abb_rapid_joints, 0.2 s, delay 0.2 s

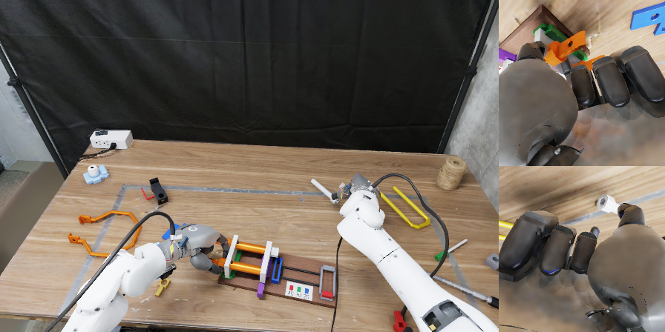R joints -31 -23 -34 -91 -24 -60 1, 692 -222 61, 27 19 -94, -60 80 -1, 40, tips -75 -138 231, -72 -188 232, -31 -138 134, -12 -143 127, 7 -146 125. L joints 74 34 2 -119 45 -13 -28, 429 129 61, -1 -31 -95, 99 -14 4, 25, tips -51 154 219, -52 189 220, -18 147 127, 0 152 117, 17 159 112. Camera -65 50 836, 75 2 -66, 4 -100 1
T_ROB_R: MoveAbsJ [-31.2,-23.4,-33.8,-90.8,-23.6,-60.1,1.0], vmax, fine, tool0;
T_ROB_R: g_MoveTo 40.4;
T_ROB_R: Set_thumb [-75.1,-138.0,230.7];
T_ROB_R: Set_index [-71.8,-187.9,231.5];
T_ROB_R: Set_middle [-30.7,-137.7,134.5];
T_ROB_R: Set_ring [-12.2,-142.5,127.0];
T_ROB_R: Set_little [6.9,-145.6,124.9];
T_ROB_L: MoveAbsJ [74.2,33.9,2.4,-119.0,45.4,-13.0,-28.2], vmax, fine, tool0;
T_ROB_L: g_MoveTo 25.3;
T_ROB_L: Set_thumb [-51.0,153.5,219.1];
T_ROB_L: Set_index [-52.0,189.4,220.2];
T_ROB_L: Set_middle [-17.9,146.8,126.6];
T_ROB_L: Set_ring [-0.2,152.4,117.1];
T_ROB_L: Set_little [17.2,159.0,111.9];

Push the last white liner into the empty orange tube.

T_ROB_R: MoveAbsJ [-30.3,-21.7,-32.6,-88.4,-25.0,-59.5,1.6], vmax, fine, tool0;
T_ROB_R: g_MoveTo 43.3;
T_ROB_R: Set_thumb [-75.0,-138.2,230.6];
T_ROB_R: Set_index [-71.8,-187.7,231.5];
T_ROB_L: g_MoveTo 0.0;
T_ROB_L: Set_thumb [-51.2,153.2,219.2];
T_ROB_L: Set_index [-52.0,189.5,220.3];
T_ROB_L: Set_ring [-0.3,152.5,117.0];
